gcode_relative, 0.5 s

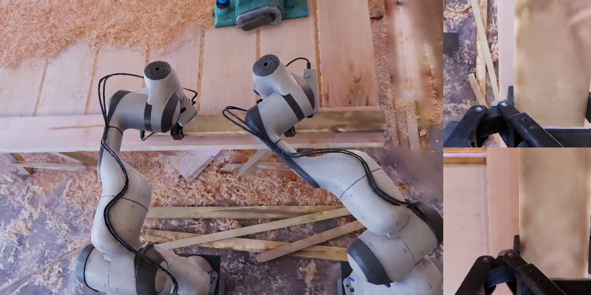R 475 -44 867, -3 -21 -98, -100 -1 3, 69. L 468 323 861, -4 7 -100, 100 2 -4, 69. Camera -5 -9 1986, 33 16 -93, 5 -99 -15

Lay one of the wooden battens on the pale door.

T1 G91 G1 X0.1 Y-3.6 Z-14.0 A0.0 B0.0 C0.0 S28.3
T2 G91 G1 X-0.1 Y-3.7 Z-12.5 A0.2 B-0.7 C0.3 S28.3
